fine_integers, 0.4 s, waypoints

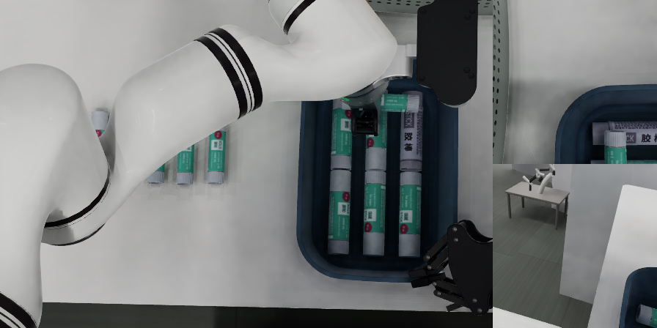R 175 -82 64, -15 81 -57, 95 28 14, 3. L 361 -36 51, 8 -13 -99, -99 6 -9, 18. Camera 140 -2 903, 18 12 -98, 2 -99 -12
17473,-8159,6383,-13151,-19049,-8525,253,36106,-3562,5088,21247,-22599,2367,1801

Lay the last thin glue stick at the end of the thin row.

17479,-8162,6377,-13163,-19058,-8513,0,36170,-3403,8450,21292,-22597,2326,0
